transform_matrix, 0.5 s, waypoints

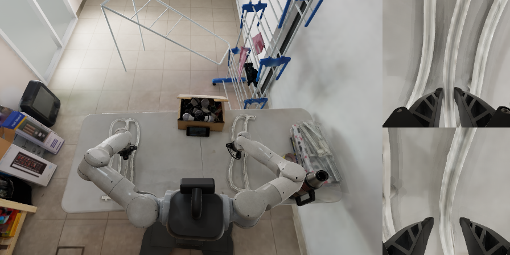R 456 -291 62, 26 -3 -97, 8 100 -1, 36. L 397 445 53, -4 18 -98, -27 95 18, 14. Camera -118 38 1333, 50 -2 -87, 0 -100 2
right matrix: -0.963 0.079 0.259 0.456 0.074 0.997 -0.029 -0.291 -0.260 -0.009 -0.966 0.062; gripper: 0.036
left matrix: -0.962 -0.269 -0.036 0.397 -0.271 0.946 0.175 0.445 -0.014 0.178 -0.984 0.053; gripper: 0.014

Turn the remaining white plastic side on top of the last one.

right matrix: -0.963 0.078 0.256 0.448 0.072 0.997 -0.031 -0.289 -0.258 -0.011 -0.966 0.090
left matrix: -0.963 -0.268 -0.036 0.396 -0.270 0.947 0.176 0.445 -0.013 0.179 -0.984 0.071; gripper: 0.000
